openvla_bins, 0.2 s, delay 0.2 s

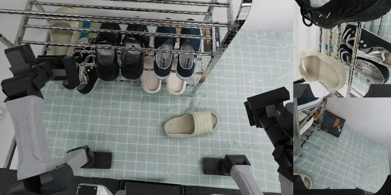R 379 33 653, 6 -60 80, 89 -33 -32, 49. L -338 -129 705, 15 -44 89, 6 90 43, 30. Camera 915, 0 -30 -96

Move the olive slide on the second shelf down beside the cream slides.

128 128 128 128 128 128 169 130 123 140 129 130 133 102
